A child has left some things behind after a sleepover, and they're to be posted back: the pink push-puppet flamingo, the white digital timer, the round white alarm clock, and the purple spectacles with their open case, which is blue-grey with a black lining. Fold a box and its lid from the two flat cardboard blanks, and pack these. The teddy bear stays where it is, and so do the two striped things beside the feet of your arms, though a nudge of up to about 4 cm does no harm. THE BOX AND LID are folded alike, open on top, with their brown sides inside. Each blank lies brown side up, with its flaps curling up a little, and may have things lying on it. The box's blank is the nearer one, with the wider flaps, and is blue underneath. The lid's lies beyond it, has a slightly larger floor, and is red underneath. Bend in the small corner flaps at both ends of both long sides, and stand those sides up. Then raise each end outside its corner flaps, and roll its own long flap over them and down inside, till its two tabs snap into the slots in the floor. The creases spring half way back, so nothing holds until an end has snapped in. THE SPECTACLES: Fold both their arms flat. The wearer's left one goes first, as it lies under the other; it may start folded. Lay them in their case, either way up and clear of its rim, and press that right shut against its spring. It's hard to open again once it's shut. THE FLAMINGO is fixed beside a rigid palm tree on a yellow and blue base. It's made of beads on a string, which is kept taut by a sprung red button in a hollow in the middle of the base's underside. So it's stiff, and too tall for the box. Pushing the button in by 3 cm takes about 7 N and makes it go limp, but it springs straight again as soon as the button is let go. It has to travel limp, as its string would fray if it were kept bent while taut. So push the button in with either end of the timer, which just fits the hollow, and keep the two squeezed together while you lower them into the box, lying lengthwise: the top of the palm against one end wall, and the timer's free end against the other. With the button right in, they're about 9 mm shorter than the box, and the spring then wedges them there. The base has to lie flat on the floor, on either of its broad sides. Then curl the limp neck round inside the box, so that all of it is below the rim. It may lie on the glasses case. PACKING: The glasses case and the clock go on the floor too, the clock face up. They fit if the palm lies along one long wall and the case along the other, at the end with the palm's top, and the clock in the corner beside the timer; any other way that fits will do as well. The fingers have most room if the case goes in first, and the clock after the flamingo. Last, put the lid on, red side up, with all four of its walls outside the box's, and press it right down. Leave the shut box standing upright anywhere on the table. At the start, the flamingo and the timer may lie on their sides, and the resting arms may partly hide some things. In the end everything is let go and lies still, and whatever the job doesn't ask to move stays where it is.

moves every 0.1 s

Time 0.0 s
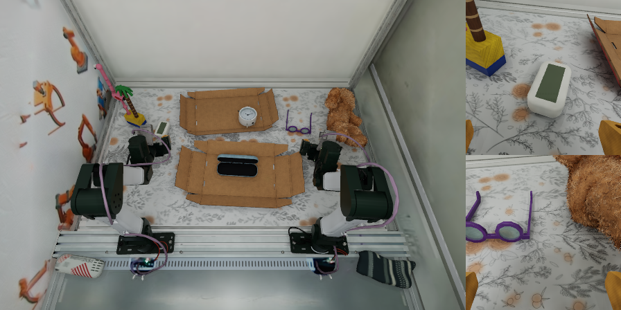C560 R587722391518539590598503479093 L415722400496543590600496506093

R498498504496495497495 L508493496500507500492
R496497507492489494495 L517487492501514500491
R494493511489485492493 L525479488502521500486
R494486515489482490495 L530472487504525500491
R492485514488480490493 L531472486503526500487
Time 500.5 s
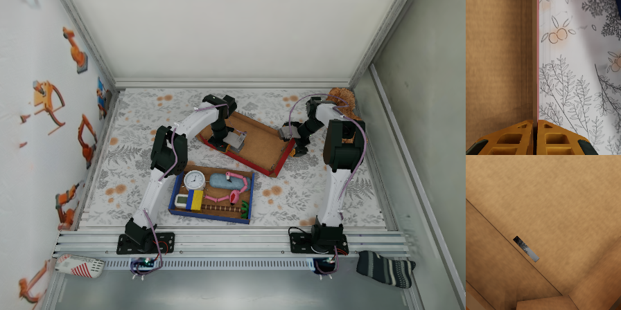C560 R555737398448585496478491597092 L490733389517597481447493416002

R495493491499497502500 L520495516509501491499
R495493491499497502500 L520495516509501491499
R492493491497501502500 L520494516510502491499
R489493491495505501500 L521494516511502490499
R486492490493508501500 L521494516512502489499
R484492490491511500500 L522493516512502488499
R483492491491512501500 L523493516512502489499
R482493492491513502500 L524493515511502489499
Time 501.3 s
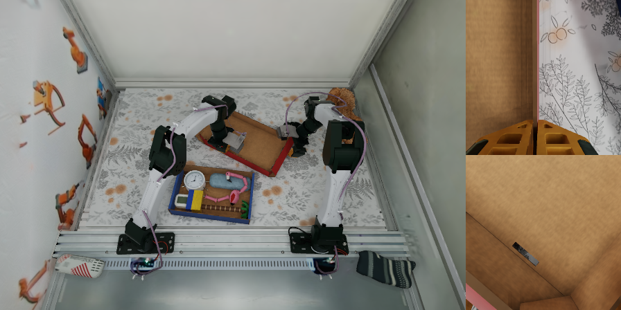C560 R554736398450587496488497599092 L490733389518597483446495416002

R481492492491514503500 L524493515510502489499
R480492492492514504500 L525493515510502489499
R480491493492513504500 L526493514510502488499
R479491494492512504500 L526493514510502488499
R479491494492512504500 L527493513509502488499
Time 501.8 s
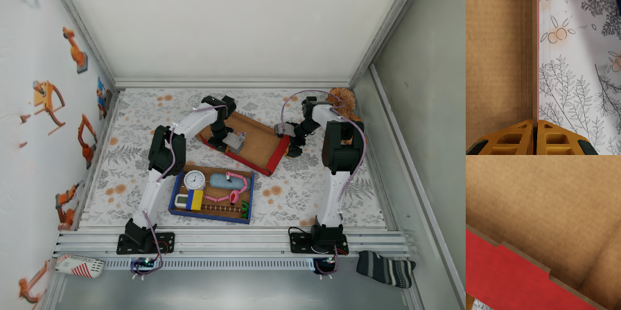C560 R553736397451587498504505600092 L490733388519597483446496416002

R479490495493512504500 L528492513509502488499
R480490494495508504500 L527492513509502488499
R482490494497505505500 L527492513509502488499
R483490494498502505500 L527492513509502488499
R484490494498501506500 L527492513509502488499
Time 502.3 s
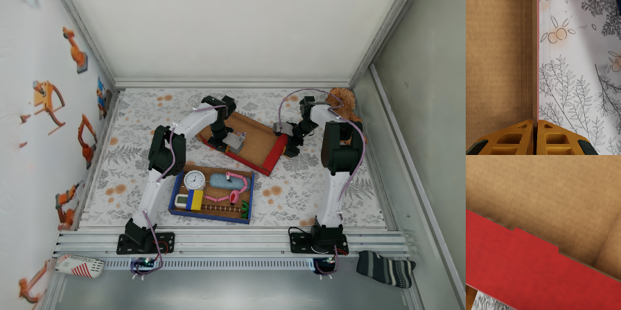C560 R552736397453588499513508599092 L490733388519597483446496416002

R484490494498500506500 L528492513509502488499
R484490494498500506500 L528492513509502488499
R484490494498500506500 L527492513509502488499
R484490494498500506500 L527492513509502488499
R483487494491503507500 L527492513511502487499
R483484493485505507500 L527491512512502486499
R483484493483505507500 L527491512512502486499
R483489493479506507500 L526492513511503487499
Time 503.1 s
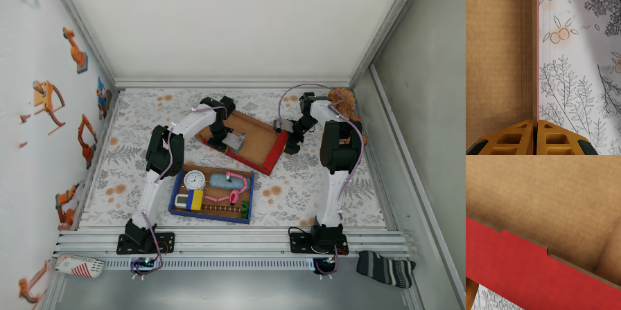C560 R552733398454588494514514598092 L490733389520597486447499415002

R483492491476507507500 L526492513510503488499
R483494491478508507500 L525492513510504489499
R482495488482509507500 L524492512510504489499
R482495487484510508500 L524492512510505490499
R483496489485511508500 L523492513510504490499
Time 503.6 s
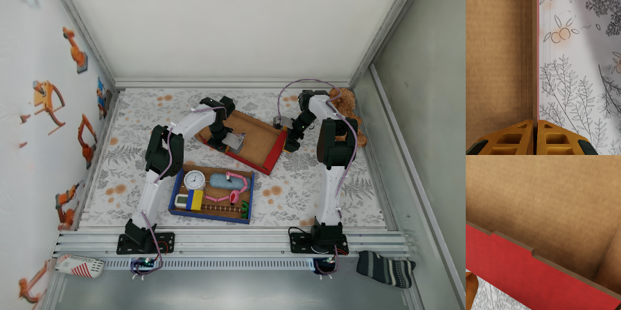C560 R552732398454588485518525595093 L490733389521597487447499415002

R483497491487509508500 L524492513510504490499
R483498492488508508500 L524492513510503490499
R483499492489507508500 L524492513510503490499
R483499492489507508500 L524492513510503490499
R483499492490507508500 L524492513510503490499
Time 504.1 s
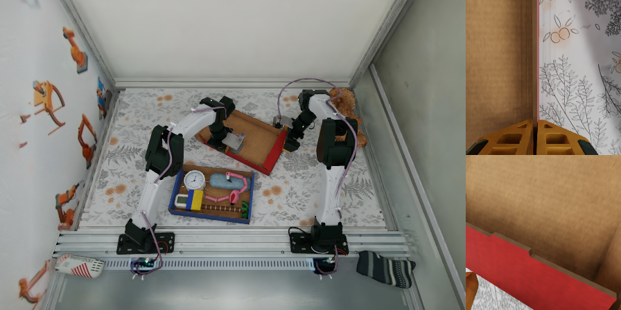C560 R552732397454587485519527594093 L490733389521597486447499415002

R483499492490507508500 L524492513510503490499
R483499492490507508500 L524492514510503490499
R483499492490507508500 L524492514510503490499
R484499492488508508500 L524492514510503490499
R485499493487509508500 L524492514510503490499
R486498493485510508500 L524492514510503490499
R487498493484511509500 L524492514510503490499
R487499493485512508500 L523492514510503490499
R487500494487513508500 L523492514510503490499
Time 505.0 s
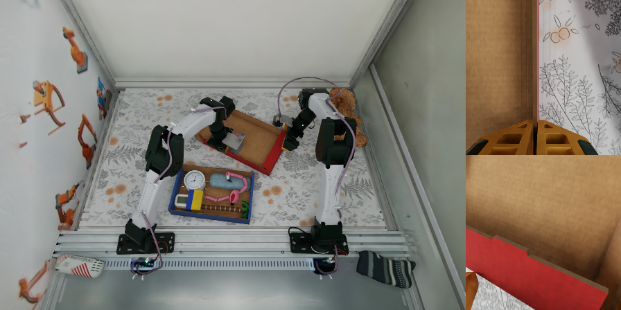C560 R551731398452586482524532591093 L490733389521597486447499415002

R487502493489512508500 L523492514510503490499
R488503493491510507500 L523492514510503490499
R489504492492508507500 L523492514510503490499
R490503492493506506500 L523492514510503490499
R490502492493504506500 L523493514510503490499
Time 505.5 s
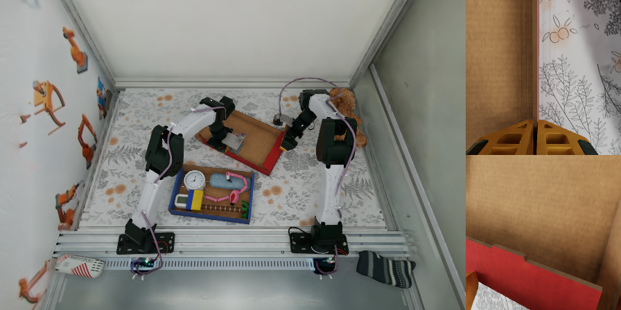C560 R551732398449584483531536588093 L490733389521597486447499415002

R491501493494503505500 L523493515510503490499
R490501493494503505500 L523492515510503490499
R490501493494503505500 L523492515510503490499
R490501493494503505500 L523492515510502490499
R490501493494503505500 L523492515510502490499
R490503492498503504500 L523492515510503490499
R490505491502503502500 L523492514511503490499
R490507491505502501500 L523492515511502489499
R491507493508500499500 L523492515512501489499
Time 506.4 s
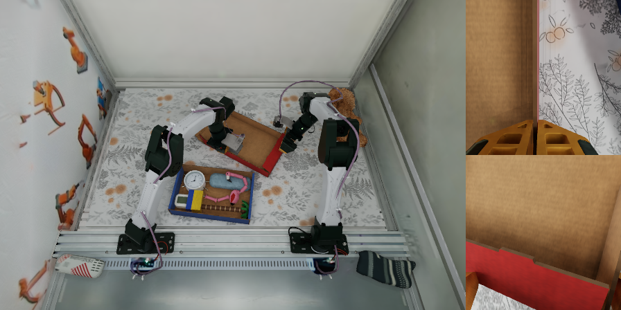C560 R550733396449585488534533588093 L490733388521597486445500416002

R491507495507499498500 L524492516512501489499
R492508495505498497500 L524492517511500489499
R494510495504498496500 L524492517511500490499
R495512495503497496500 L524492517511500490499
R495512495502497496500 L524492517511500490499
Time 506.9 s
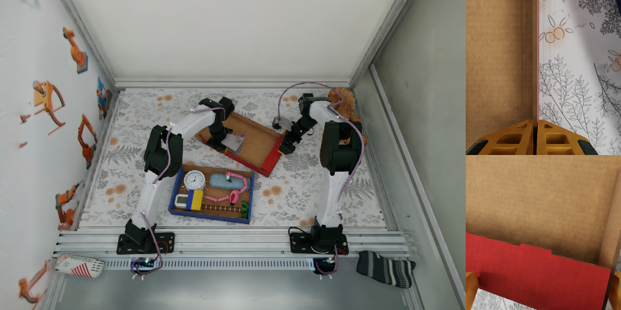C560 R549732396451587495535525590093 L490733388521597487445501416002

R496512494500497497500 L524492517510500490499
R497512494499497497500 L524492517511500490499
R497512494499497497500 L524492517511500490499
R497512494499497497500 L524492517511500490499
R497512494499497497500 L524492517511500490499
R497512494499497497500 L524492517510500490499
R497512494499497497500 L524492517511500490499
R500512495499501497500 L522493514509500490499
R503513496499505497500 L521494512508500491499
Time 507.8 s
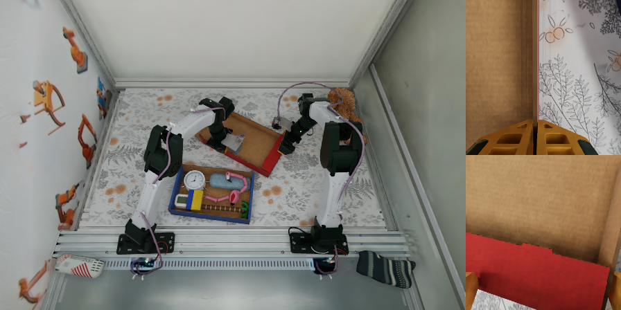C560 R549732396451587497537524590093 L490733388521597487445501416002

R506513497499508497500 L520494509507500492499
R509514498499511496500 L519495507506500492499
R512513499499514496500 L517496504505501493499
R515513500499516495500 L516497502505501493499
R517512500499518494500 L515497500504501494499
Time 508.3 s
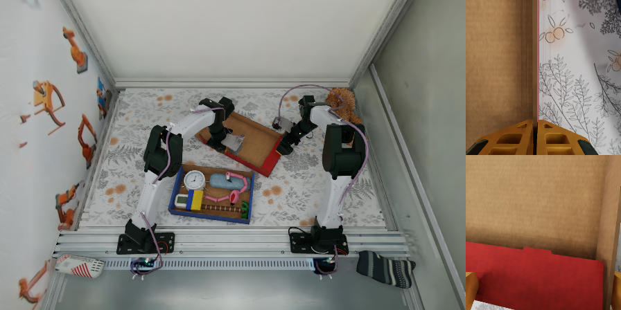C560 R549732396450586505546522586093 L490733388521597487445501416002

R520511501499519494500 L514498498503501494499
R522510499498522493500 L513498497503501494499
R523510497497524492500 L513498497502500495499
R525509496496526492500 L513499496501500495499
R525509495496527492500 L512499496501500496499
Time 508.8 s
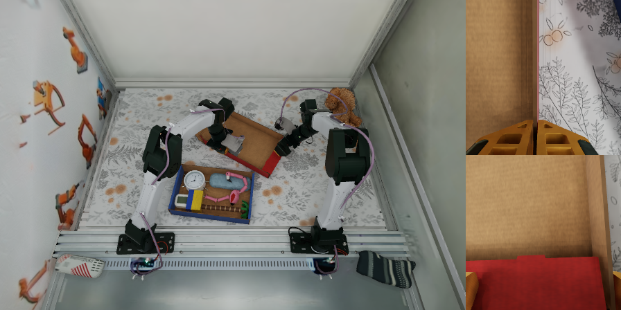C560 R550733395452586514560521577093 L490733387522597488444502417002

R523508497496521492500 L511499497501500496499
R522508498496516493500 L510499498501499496499
R520508499496511493500 L510499498501499496499
R519508499497509493500 L510499498501499496499
R519507499498508493500 L510499498501499496499
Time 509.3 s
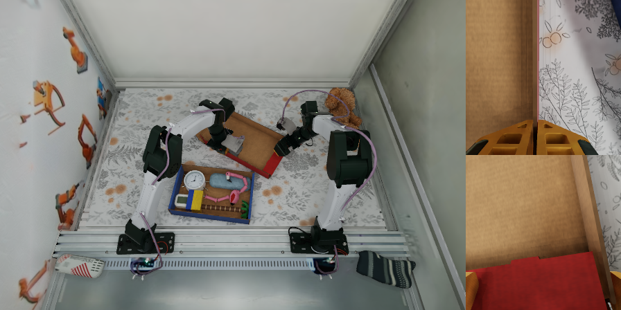C560 R551733394454587518569522568093 L490733387522597487444502417002

R519507499498507493500 L510499499501499496499
R519507499499506493500 L510499498501499496499
R518507499499506493500 L510499498501499496499
R519507499499506493500 L510499498501499496499
R518507499498506493500 L510499498501499496499
R518507499498506493500 L510499498501499496499
R518507499498506493500 L510499498501499496499
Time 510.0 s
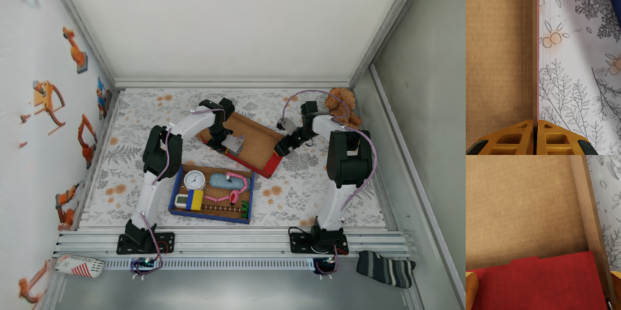C560 R551733394454587518570522568093 L490733387522597487444502417002

R518507499498506493500 L510499498501499496499
R518507499499506493500 L510499499501499496499
R517506500499505494500 L510499498501499496499
R513504501500503495500 L510499498501499496499
R513503501500503495500 L510499498501499496499
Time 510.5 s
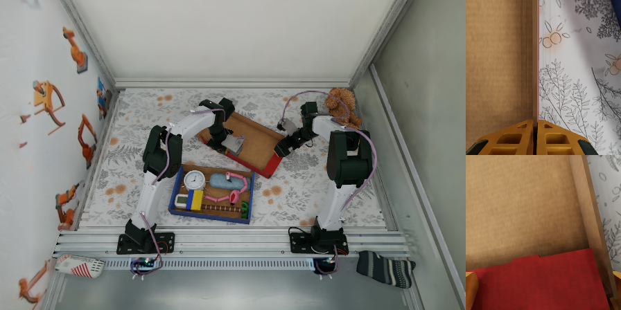C560 R552734394456588518571522566093 L490733387522597487444502417002

R512503501500503495500 L510499498501499496499
R513503501500503495500 L510499498501499496499
R512503501500503495500 L510499498501499496499
R512503501500503496500 L510499498501499496499
R512503501500503496500 L510499498501499496499
R512503501500503495500 L510499499501499496499
R512503501500503495500 L510499498501499496499
R513503501500503495500 L510499498501499496499
R514503503500503495500 L510499498501499496499
R515503505499503495500 L510499499501499496499
R517503507499503495500 L510499499501499496499
R518503509499502495500 L510499498501499496499
R520503507498508494500 L510499498501499496499
R520504506498513493500 L510499499501499496499
R520505505498517493500 L510499498501499496499
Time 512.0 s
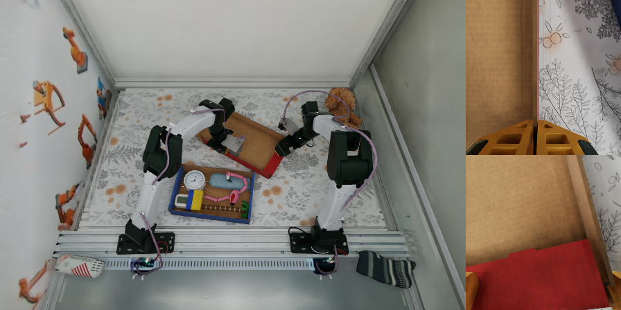C560 R553734393458589516575524561093 L490733387522597487444502417002

R519504503498520493500 L510499499501499496499
R519503503499521492500 L510499499501499496499
R519502502499521491500 L510499498501499496499
R518502505501515492500 L510499499501499496499
R517502507503510492500 L510499498501499496499
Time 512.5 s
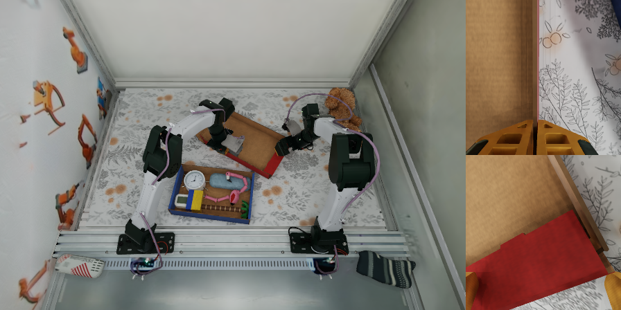C560 R556734390463591518587527542093 L490733387522597487444502417002

R516502509504506493500 L510499499501499496499
R515502510504504493500 L510499498501499496499
R515502510504503492500 L510499498501499496499
R514502510505502492500 L509499498501499496499
R514502510505502492500 L510499499501499496499
R515502510505502493500 L510499498501499496499
R510501507504503494485 L510499498502499495499
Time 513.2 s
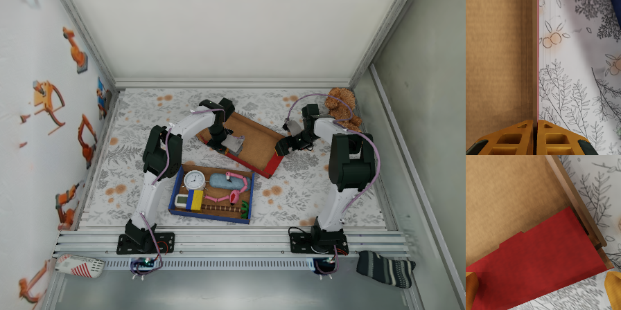C560 R556734389463591518587527540089 L490733387522597488444502417002

R504500504503503495485 L510499497502499495499
R502500502503503495478 L511499497502499495499
R501500501503504496485 L511499497502499495499
R502500501503504496478 L510499497501499496499
R501500501502503496485 L511499497501499496499
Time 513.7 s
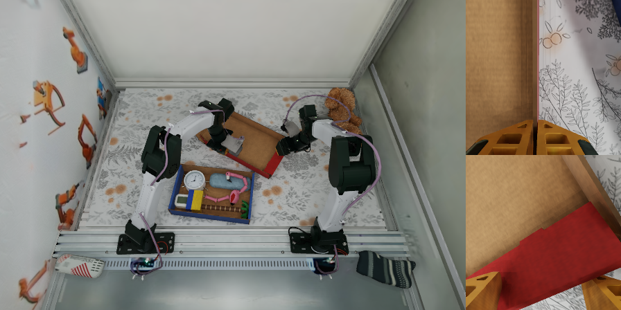C560 R553733388463591519589528537055 L490733387523597489444504417002

R501501502502502496492 L510499497501500496499
R499501502501504497491 L510499497501500496499
R497501502499508498492 L510499497501500496499
R496501502499508498495 L510499497501500496499
R494500502498509499492 L510499497501500496499
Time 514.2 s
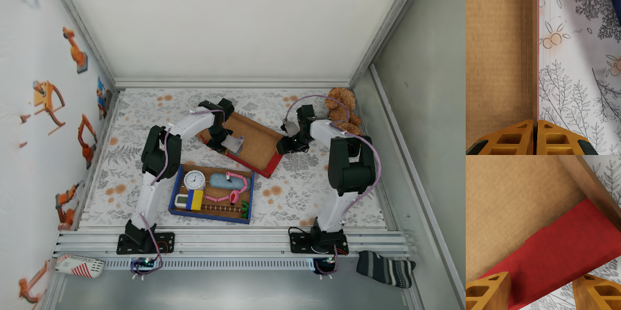C560 R552733387467592519592527528043 L490733387523597489444504417002

R492499503497511501492 L510499497501500496499
R492498503498510501495 L510499497501500496499
R493498503499506501500 L510499497501500496499
R494498504500503501500 L510499497501500496499
R494498504 L510498497501500496499
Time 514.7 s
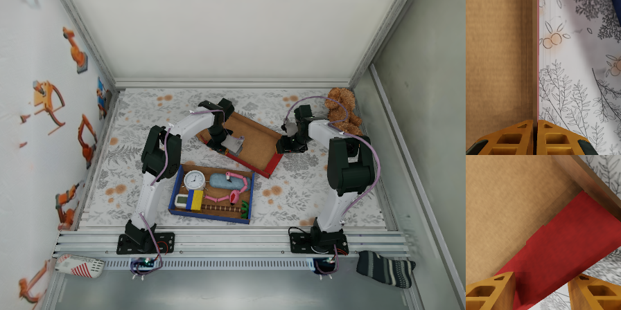C560 R552734387469593519594528517038 L490733387523597489444504417002

R495498504 L510499497501500496499
R495498504 L510499497501500496499
R495498504 L510499497501500496499
R495498504 L510499497501500496499
R495497505 L510499497501500496499
R495498504 L510499497501500496499
R495498504500505502500 L510499497501500496499
R494498503498512503500 L510499497501500496499
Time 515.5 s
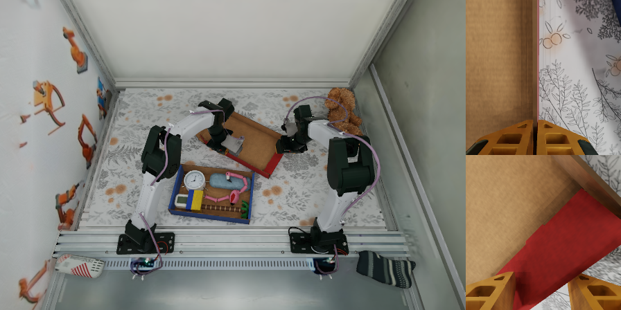C560 R551734387469593519595528514038 L490733387523597489444504417002

R493498503496518503492 L510498497501500496499
R494498502495522504492 L510499497501500496499
R494499502494523504492 L510499497501500496499
R493498501494524504495 L510499497501500496499
R494499501495524505500 L510499497501500496499
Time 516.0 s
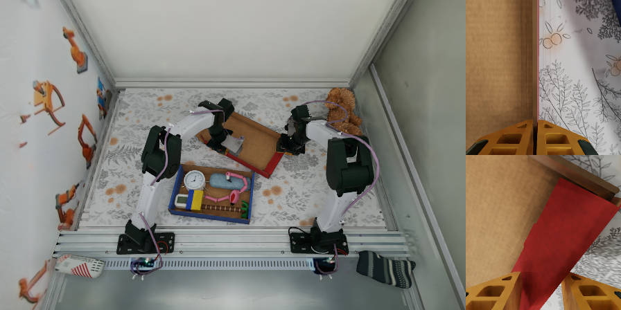C560 R550734386473594519594530486028 L490733387523597489444504417002

R495499501495523506500 L510499497501500496499
R496500502495523506500 L510499497501500496499
R497500502495524506500 L510499497501500496499
R498501502496524506500 L510499497501500496499
R499501503496524506500 L510499497501500496499
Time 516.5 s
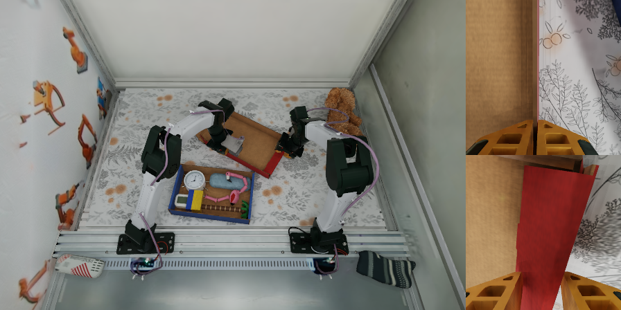C560 R549735384473594518585533458027 L490733387523597489444504417002

R500500504498518504500 L510499497501500496499
R500499505500511503500 L510499497501500496499
R501499505502506502500 L510499497501500496499
R501499505502504501500 L510499497501500496499
R502499505503502501500 L510499497501500496499
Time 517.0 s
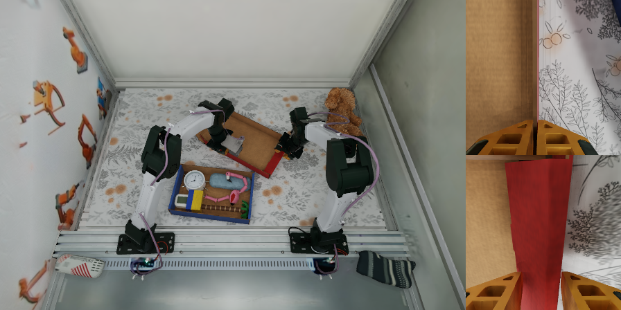C560 R549735384472594518578533447027 L490733387523597489444504417002

R502499506503502500500 L510499497501500496499
R502499506503501500500 L510499497501500496499
R502499506503501500500 L510499497501500496499
R502499506503501500500 L510499497501500496499
R501499506503501500500 L510499497501500496499
R502499506503501500500 L510499497501500496499
R502499505503501500500 L510499497501500496499
R502499505 L510499497501500496499
R502499504 L510499497501500496499
R502499504 L510499497501500496499
R502499504 L510499497501500496499
R502499504 L510499497501500496499
R502499504 L510499497501500496499
R502499504 L510499497501500496499
R502499504 L510499497501500496499
R502499504 L510499497501500496499
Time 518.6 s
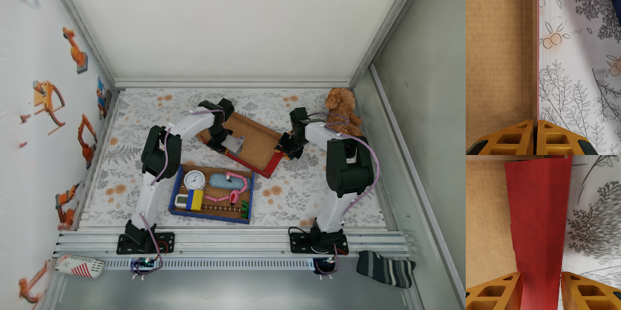C560 R549735384472594518578533447027 L490733387523597489444504417002

R502499504 L510499497501500496499
R502499504 L510499497501500496499
R502499504 L510499497501500496499
R501502504499501496500 L509499498500500497499
R501505504496501492500 L507499498
R500507505494501487500 L506500500500500498499
R499509506492500485500 L505500501
R502514503489501483500 L504500502500500499499
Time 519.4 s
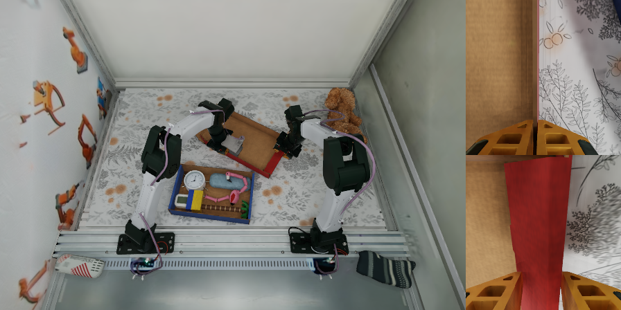C560 R548735384482597514581523445027 L490733387524597489444504417002

R504517500488501484500 L502500502
R505518499490501487500 L502500503
R505518497491500488500 L501501503500500500499
R505517496491500487500 L501501503
R505517496490500486500 L500501504500501501499
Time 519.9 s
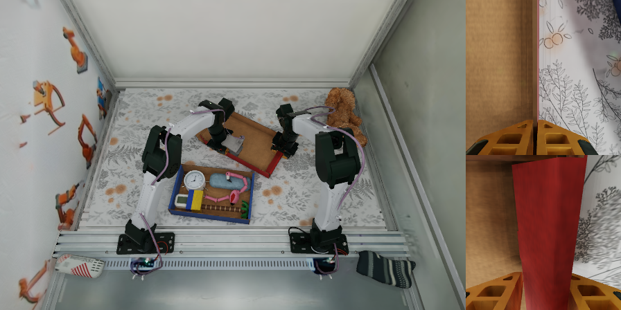C560 R548738384494600506582509444027 L491733387523597488445503417002

R505515496491500489500 L500501504
R506511496493501492500 L500501503
R507508496494501494500 L500501503
R507507496494501495500 L500501503
R507508495494501495500 L500501503
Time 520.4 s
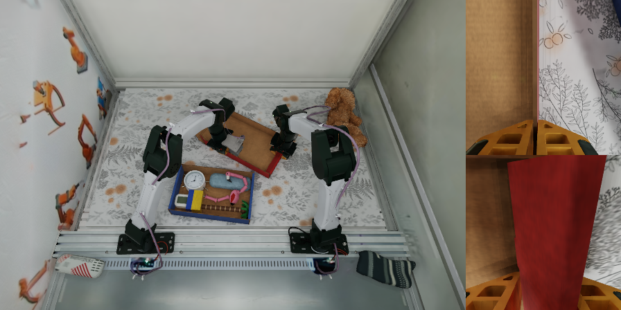C560 R549740384498600503583504444027 L491733387523597487445502417002

R508508495494501495500 L500501503
R509508494494501495500 L500501503
R509508494494501495500 L500501503
R508508494494501495500 L500501503
R508508494494500495500 L501501502
R507508494494500495500 L501501502
R508508494494501495500 L501501502
R508508494494501495500 L500501503
R508508494494501495500 L500501503
R508508494494500495500 L500501503
R508508494494500495500 L500501503
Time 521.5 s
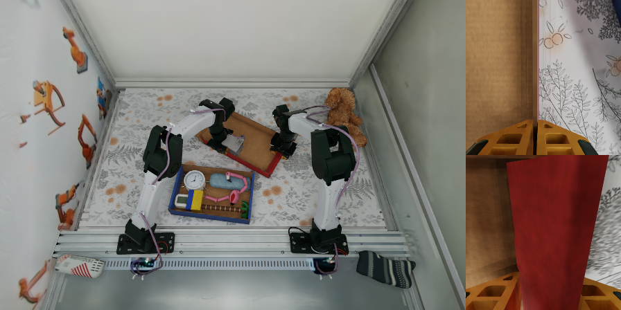C560 R549740384498600503583503444027 L491733387522597487445502417002

R507507494495500495500 L501501502
R507507494495500495500 L501501502
R507507494495500495500 L500501502
R507503497497501495473 L500501503
R506498500498501496473 L500501503
R504499502499501498488 L501501502
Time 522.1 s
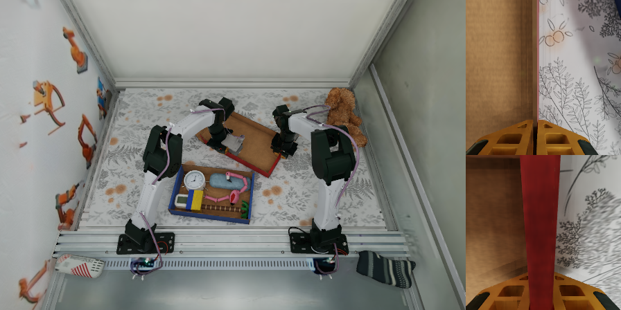C560 R550740383501600501583500444008 L490733388522597487444502417002

R501499503499501499493
R501499503499501499493
R500499503499501499493
R500499503
R501499503
R501499503
R501499503
R501499503
R501499503
R500499502
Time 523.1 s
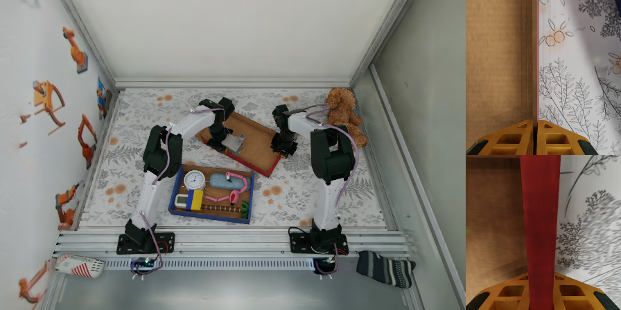C560 R550740384502600501583499444008 L490733388523597488445502417002

hold
hold
hold
L500501501501500500516
L501500502501500500516
R500500501500500500493 L501500501501500500528
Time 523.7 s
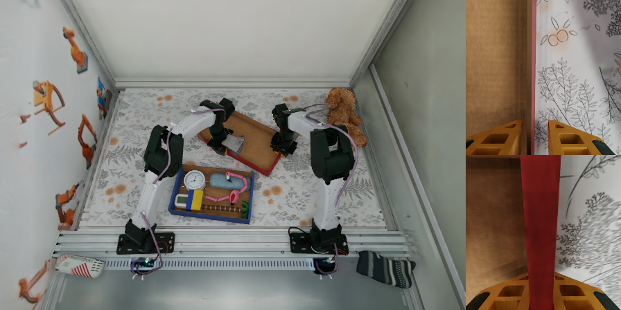C560 R550739384502600501582499443008 L491735388522597487445502417021

R500502499 L500495501501500500518
R500502498 L501475500502500499509
R500502498 L500460500
R500502498 L500459499
R500502498 L497454494
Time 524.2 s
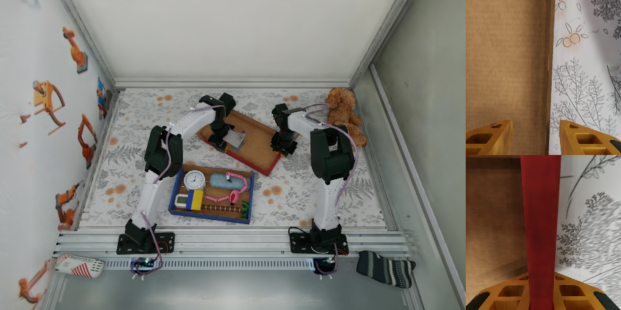C560 R550739384502600501582499443008 L492729391525596491445506417034

R501502498 L494452488497500502500
R501502499 L494457488497500502500
R501502499 L481468484496492503500
R501502498 L466484478493484504500
R501502498 L456485475493478505500
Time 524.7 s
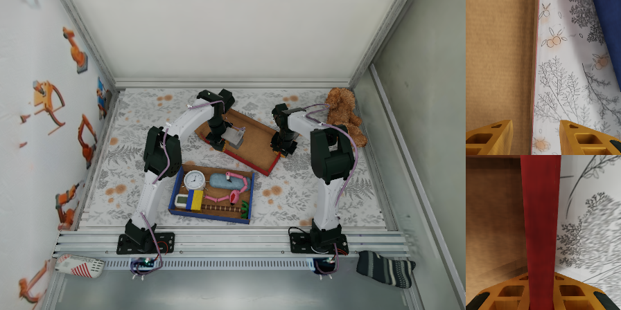C560 R550739384502600501582499443008 L488725386520597485449497414034

R500502498 L455469484500474502500
R500502499 L459459494506472500493
R500502499 L461460494507471500493
R501502499 L462467492505471501494
R501502499 L461473490503471502500
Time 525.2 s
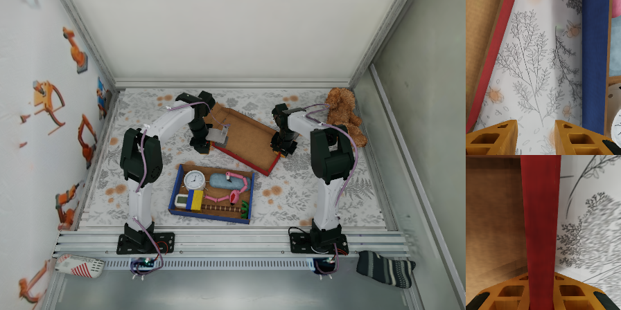C560 R550739384502600501582499443008 L472720382519597489479493402026

R501502499 L460475490503471502500
R500502498 L459474490503471502500
R500502498 L459473489504472502495
R501502499 L460473488504472502495
R501502499 L460475487503472503495
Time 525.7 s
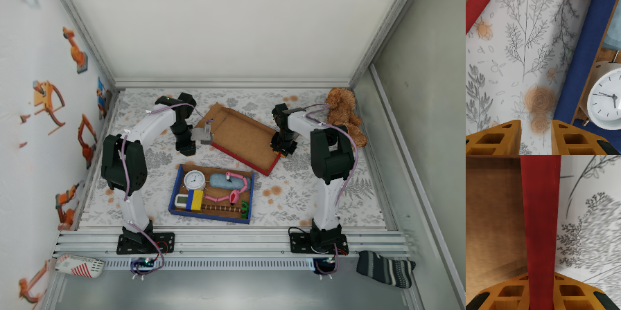C560 R550739384502600501582499443008 L456717379517598493512491401021

R501502499 L459476486503472503500
R500502498 L458477485503472503500
R500502498 L458477483502472503500
R500502499 L458477483502472503495
R501502499 L459478482502472504495
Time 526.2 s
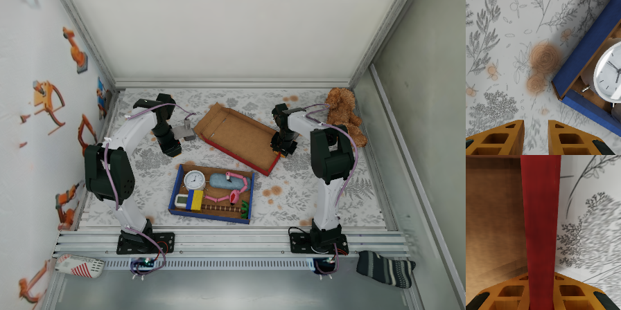C560 R550739384502600501582499443008 L441714376515599498544492411016

R501502499 L458480479501472504495
R501502499 L458480477500472505500
R501502499 L458480475499472505500
R501502499 L458480474499472505500
R500502498 L459481473499473504500
